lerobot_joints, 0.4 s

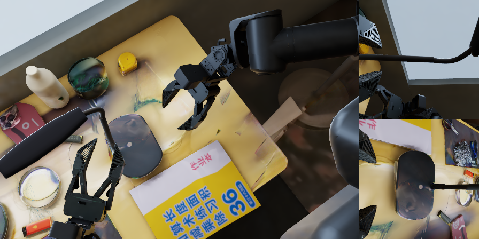R joints -44 -30 75 -88 -21 27 36, 394 56 69, 1 67 -75, 100 -1 0, 71. L joints 24 25 9 -94 27 -25 -53, 381 232 224, 68 -73 1, -73 -68 -6, 41. Camera 137 202 954, 26 -18 -95, -56 -83 0
{"right_j1.pos": -44.2, "right_j2.pos": -29.6, "right_j3.pos": 74.5, "right_j4.pos": -88.2, "right_j5.pos": -20.9, "right_j6.pos": 26.8, "right_j7.pos": 35.5, "right_grip.pos": 75, "left_j1.pos": 24.5, "left_j2.pos": 25.4, "left_j3.pos": 9.4, "left_j4.pos": -93.6, "left_j5.pos": 26.9, "left_j6.pos": -25.1, "left_j7.pos": -53.0, "left_grip.pos": 44}

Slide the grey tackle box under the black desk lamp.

{"right_j1.pos": -44.2, "right_j2.pos": -29.6, "right_j3.pos": 74.5, "right_j4.pos": -88.2, "right_j5.pos": -20.9, "right_j6.pos": 26.8, "right_j7.pos": 35.5, "right_grip.pos": 76, "left_j1.pos": 29.0, "left_j2.pos": 26.4, "left_j3.pos": 13.3, "left_j4.pos": -92.7, "left_j5.pos": 29.7, "left_j6.pos": -27.5, "left_j7.pos": -56.3, "left_grip.pos": 45}
